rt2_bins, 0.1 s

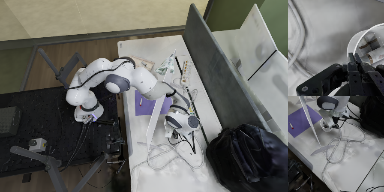R 564 -269 73, -12 21 -97, 28 95 17, 5. Camera 290 -609 1185, 9 52 -85, 98 -17 0

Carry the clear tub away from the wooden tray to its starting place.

0 128 128 128 128 128 128 255
